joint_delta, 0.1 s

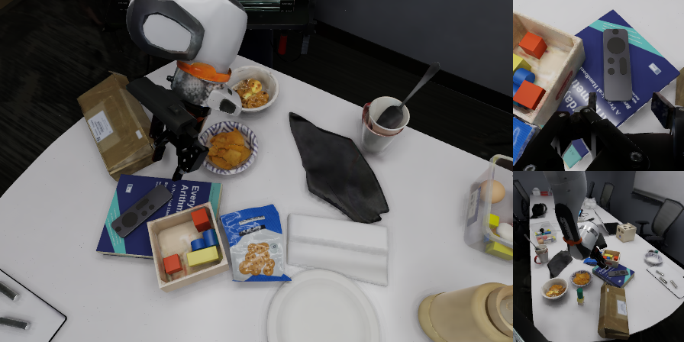R joints -6 33 7 -121 -105 152 -40, 614 -29 130, 48 -42 -77, -68 -73 -3, 64. Camera 922 167 732, -45 -2 -89, -2 100 -1

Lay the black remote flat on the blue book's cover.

R504491500491519485481501
